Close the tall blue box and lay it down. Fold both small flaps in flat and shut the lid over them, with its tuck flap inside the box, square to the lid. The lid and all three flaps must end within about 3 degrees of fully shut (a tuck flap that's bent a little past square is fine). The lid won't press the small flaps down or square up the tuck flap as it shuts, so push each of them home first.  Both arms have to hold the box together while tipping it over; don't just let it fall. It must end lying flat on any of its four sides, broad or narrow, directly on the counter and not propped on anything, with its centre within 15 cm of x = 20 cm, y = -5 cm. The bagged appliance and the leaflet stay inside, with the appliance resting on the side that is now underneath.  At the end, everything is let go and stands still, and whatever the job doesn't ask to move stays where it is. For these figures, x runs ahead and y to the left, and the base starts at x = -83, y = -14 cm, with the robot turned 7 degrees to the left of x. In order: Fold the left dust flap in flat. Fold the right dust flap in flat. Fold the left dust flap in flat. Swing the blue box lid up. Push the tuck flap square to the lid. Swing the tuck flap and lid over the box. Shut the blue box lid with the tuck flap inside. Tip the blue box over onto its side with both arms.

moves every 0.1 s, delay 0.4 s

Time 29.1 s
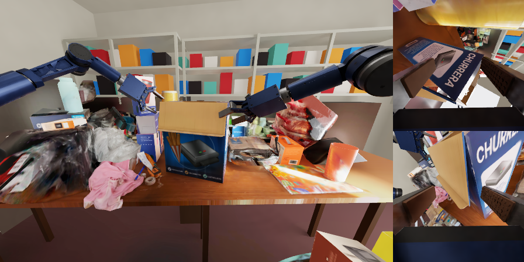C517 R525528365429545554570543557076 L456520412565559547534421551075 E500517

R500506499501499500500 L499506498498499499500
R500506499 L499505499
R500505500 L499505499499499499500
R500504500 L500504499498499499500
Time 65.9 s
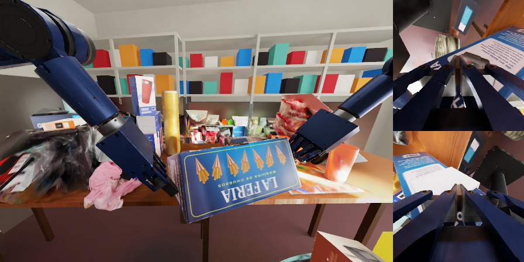C517 R564558335443581515531539413000 L487560310544587520471492595000 E500517

R500507494 L502507495
R500507495 L502507496
R501511494499500500500 L502510494499500500500
R501512493 L502511493
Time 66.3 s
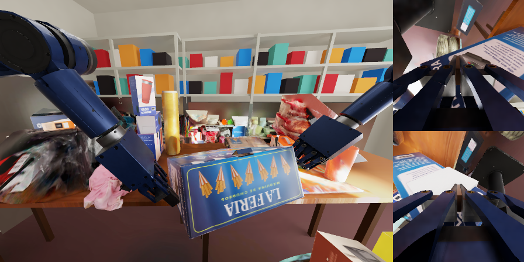C517 R565563332444581514532537413000 L488564307545587519472494596000 E500517

R501511493 L503511494
R501508495 L502508496
R500508496 L501508497
R500511496 L502511497
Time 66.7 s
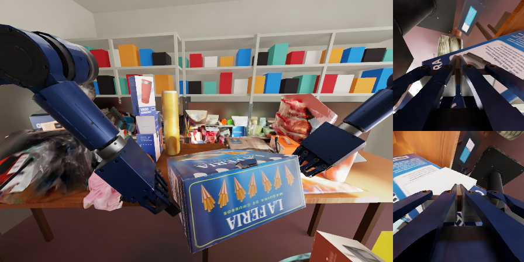C517 R565566330444582513532536412000 L488567305545587518471495596000 E500517

R501511496 L502511497
R500511500 L501511501
R498512504 L499512505
R498508502 L499507505
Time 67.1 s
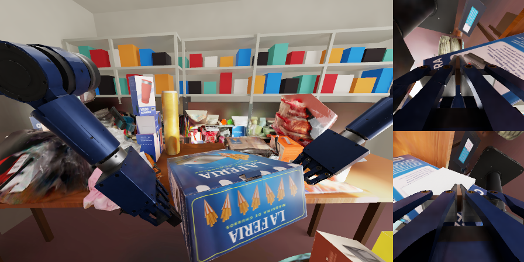C517 R566571327444582513532536412000 L489572302545588518472495596000 E500517

R498505505 L499504508
R496505511 L498505511
R496506512 L498505513
R497505509 L498504512
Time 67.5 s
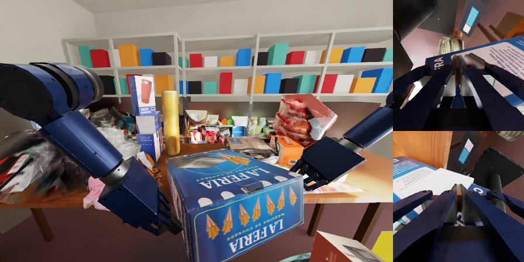C517 R566576328444582513532536413000 L489577302545588518472495596000 E500517

R496504510 L498503512
R496504512 L497502513
R497504512 L497502514
R496503512 L498502514
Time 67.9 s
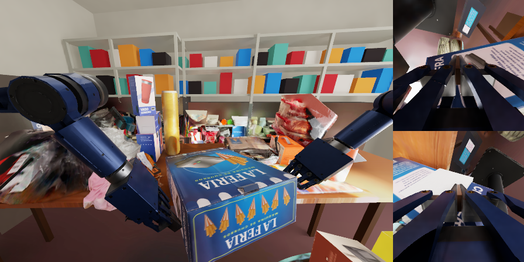C517 R565578332444582513532536413000 L488580306544588517473495596000 E500517

R496503512 L498503514
R497503506 L499502509
R497502507 L498501509
R496502511 L498501512
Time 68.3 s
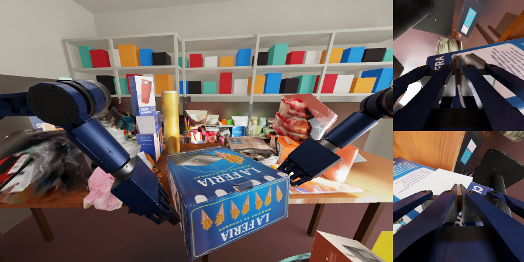C517 R563580337444582513532536413000 L487581311544588517473495596000 E500517

R496503512 L498501514
R496503512 L497502514
R496502512 L497502514
R497502509 L498501511
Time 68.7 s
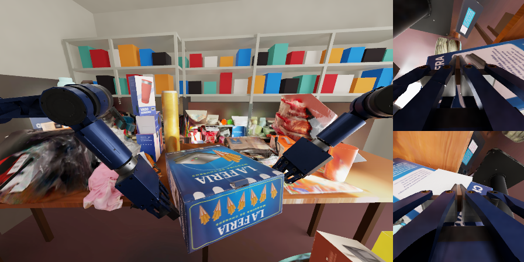C517 R562581342444582513532536413000 L486583315544588517473495596000 E500517

R497502509 L498501511
R496502512 L498502513
R495503513 L498502514
R496503512 L497502514
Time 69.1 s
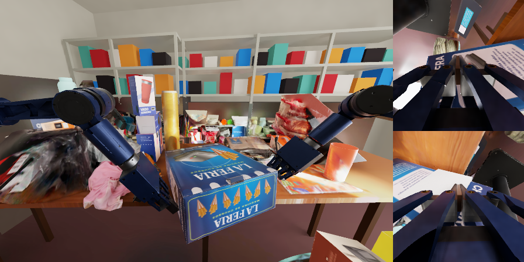C517 R561582347444582513532536413000 L485584321545588517473495596000 E500517

R496502512 L497501514
R496502509 L498501512
R496502509 L498501512
R496502511 L498502513
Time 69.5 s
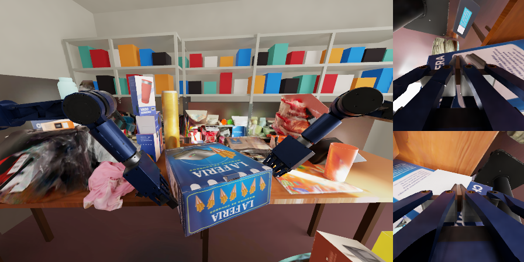C517 R560582352444582513532536413000 L484584325545588517473495596000 E500517

R496502512 L497502514
R495503512 L497501514
R495503513 L497501514
R496502510 L498502511
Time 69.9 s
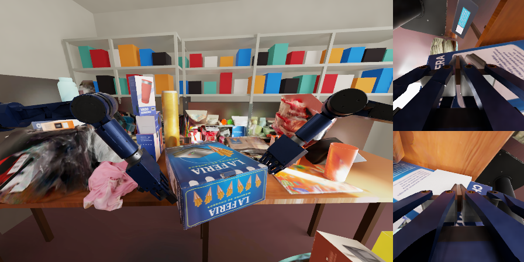C517 R558583357444582513532536413000 L482585331545588517473495596000 E500517

R496502509 L498502511
R496502511 L498502513
R496503512 L498502514
R496503511 L497502513
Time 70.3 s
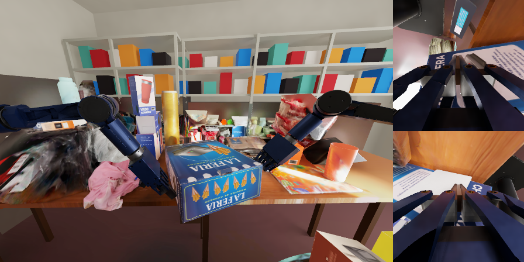C517 R557584363444582513532536413000 L481586336545588517473495596000 E500517

R496502507 L498501508
R497503506 L499502508
R497503508 L499503509
R497503508 L499503509
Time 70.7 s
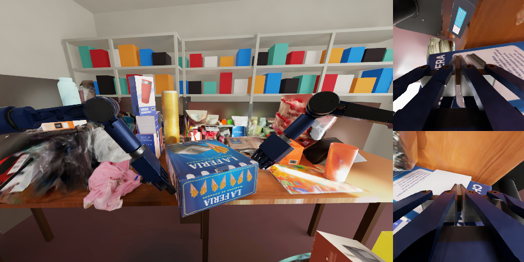C517 R555585368444582513532536413000 L479587342545588517472495596000 E500517

R497504505 L499504507
R498504504 L500504505
R499503502 L499502502
R500502500 L499501500
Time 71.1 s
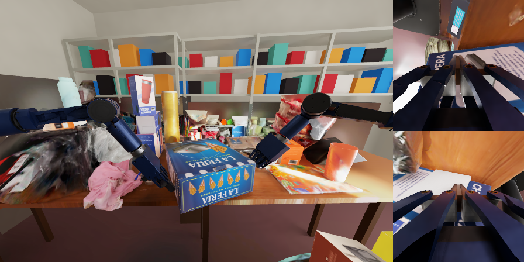C517 R554586372444582513532536412000 L478588346545588518472495596000 E500517

R502501500 L499501500
R503500500 L498501500
R503500501 L497501499
R503500502 L496501499
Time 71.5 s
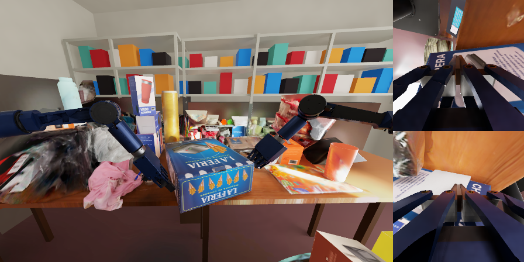C517 R554588373444582513532536412000 L478589347545587518472495596000 E500517

R504500502 L496501499
R504500501 L497501499
R503500501 L497500500
R503500501 L497500500
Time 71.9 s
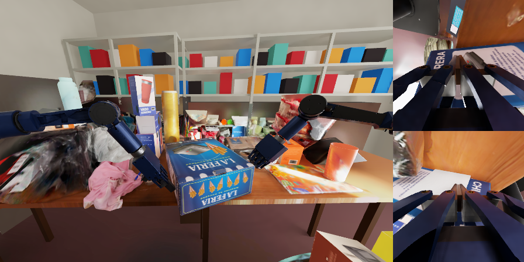C517 R554588373443581513532536413000 L477589347546587518472495596000 E500517

R502500501 L497501499
R502501502 L498501499
R502501501 L498501500
R502500501 L498501500
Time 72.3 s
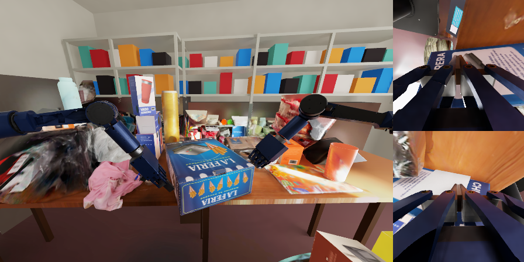C517 R555587373443581512533536413000 L476589347546587518472494596000 E500517

L499501500
R501500501 L499501500
R502500501 L498501500
R502500501 L498501500
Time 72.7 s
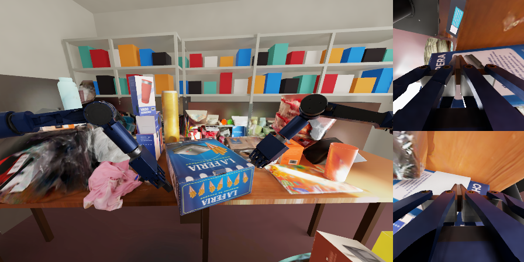C517 R556587374443581513533537413000 L475589347546587518472494596000 E500517

R502500501 L499501500
R502500501 L499502499
R502501501 L498502499
R501501501 L498501500
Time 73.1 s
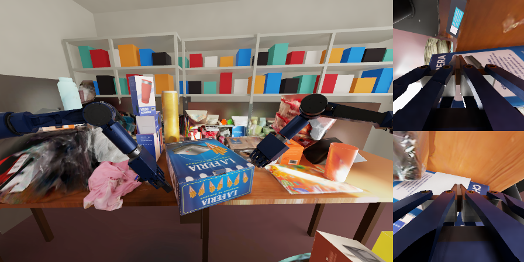C517 R556587374443581513533537413000 L475590347546587518472495596000 E500517

R501500501
hold
L500501500
R499501500 L501502500
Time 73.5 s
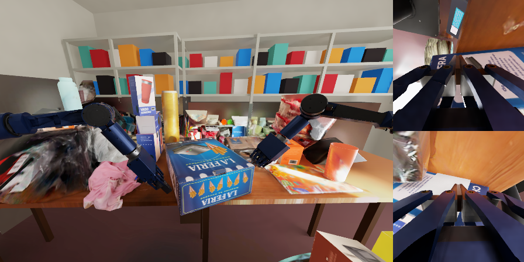C517 R557587375443581513533536413000 L474590347546587518472495596000 E500517

L501502501
L500500500
L500500500
hold
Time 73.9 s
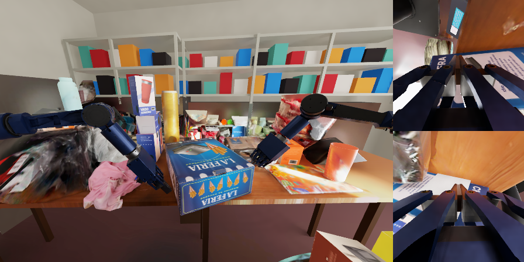C517 R557587375443581513533536413000 L474590347546587518472495596000 E500517

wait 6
R508478503500500500514 L492478497500500500514
R516457505500500500510 L484457495500500500510
R517450506501500500540 L482449496501500500540
R518449507501500500534 L482450496501500500534
R517449506500500500540 L483450495500500499540
R517449507500500501539 L483449495500500499539
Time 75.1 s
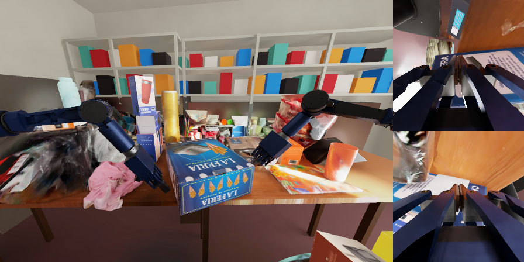C517 R559585375444582511533535412001 L473588345546587517473495596000 E500517

R509472503501500500528 L491471498501500500529
R501493502501500500514 L500492501501499499515
hold
hold
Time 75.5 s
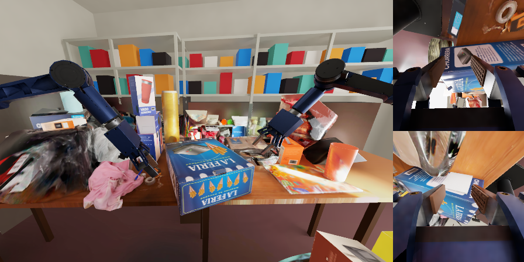C517 R569560379443582512532535412054 L464564343545587517473495596053 E500517

hold
hold
hold
hold
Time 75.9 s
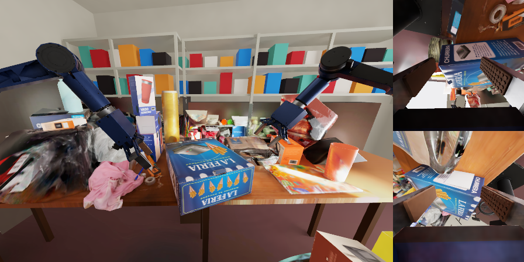C517 R570555379443581513533537413075 L462558343546587518472494596074 E500517

hold
hold
hold
hold
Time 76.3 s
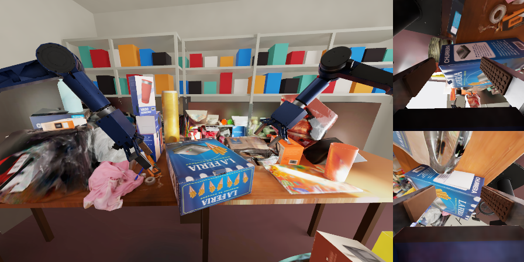C517 R570555379443581513533537413075 L462558343546587518472494596074 E500517

hold
hold
hold
hold
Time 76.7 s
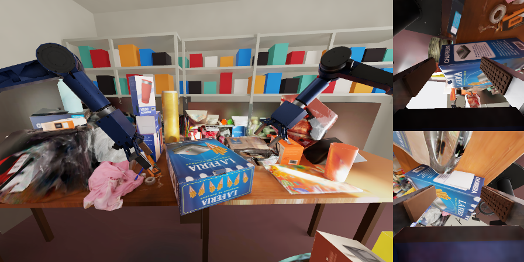C517 R570555379443581513533537413075 L462558343546587518472494596074 E500517

done
